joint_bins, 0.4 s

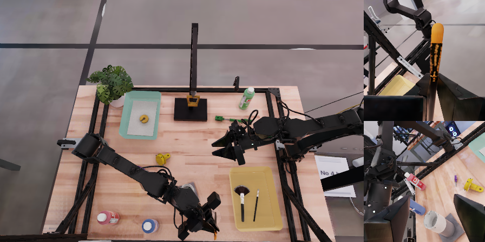R joints 8 60 45 -2 -2 42, -58 -93 292, -16 94 -30, 76 -7 -64, 49. L joints -25 123 96 3 9 31, -309 -88 223, -55 -75 -37, -62 66 -43, 7. Camera -296 12 1025, 43 2 -90, 1 -100 -1

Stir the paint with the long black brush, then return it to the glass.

128 128 128 128 128 128 160 127 129 131 118 114 141 0
